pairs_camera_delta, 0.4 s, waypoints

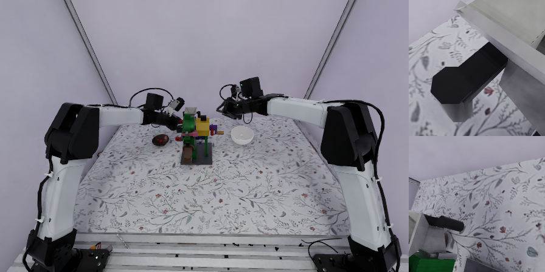R 80 -118 727, -62 1 78, 74 31 59, 38. L -117 -68 798, 63 7 77, 68 44 -59, 27. Camera 598, -2 -74 -67

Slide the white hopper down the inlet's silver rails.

R: position x=+0 y=+0 z=+0 rotation rx=+0.3 ry=+0.3 rz=-0.2 grip=+1 | L: position x=+3 y=-36 z=-10 rotation rx=+6.4 ry=+0.0 rz=-2.2 grip=+1
